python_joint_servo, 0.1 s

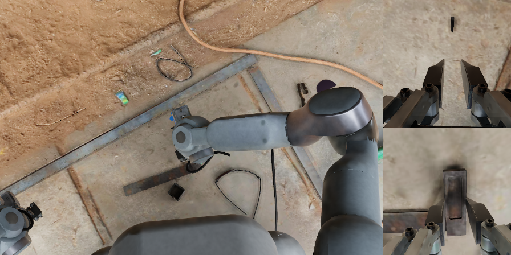R joints -8 73 -84 78 129 -20 50, 319 -25 11, 0 0 -100, 28 -96 0, 24. L joints 53 -5 44 -114 -126 -6 -38, 179 402 110, 12 8 -99, 58 -81 1, 18. Camera 91 -1 1436, 21 -2 -98, -9 -100 0
right.servo_j([-0.138, 1.276, -1.474, 1.360, 2.253, -0.351, 0.878])
right.gripper.move(0.024)
left.servo_j([0.928, -0.093, 0.775, -1.989, -2.198, -0.106, -0.657])
left.gripper.move(0.018)

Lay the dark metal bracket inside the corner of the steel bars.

right.servo_j([-0.127, 1.270, -1.469, 1.386, 2.264, -0.349, 0.899])
right.gripper.move(0.000)
left.gripper.move(0.019)
